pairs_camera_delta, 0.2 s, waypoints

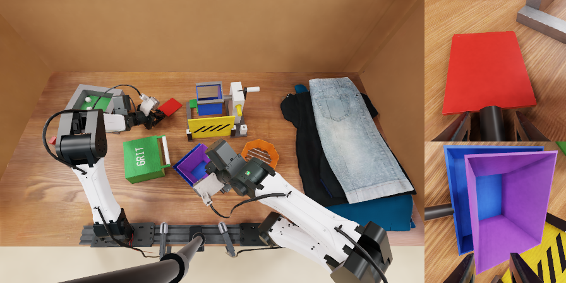R 4 100 701, -36 9 93, -62 -76 -17, 27. L -237 -125 956, 61 -25 75, 69 64 -35, 35. Camera 805, 0 -46 -89

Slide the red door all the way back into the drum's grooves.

R: position x=+0 y=+0 z=+0 rotation rx=+0.2 ry=+0.4 rz=+0.8 grip=+1 | L: position x=-6 y=-2 z=+4 rotation rx=-0.3 ry=-1.3 rz=-1.4 grip=-35
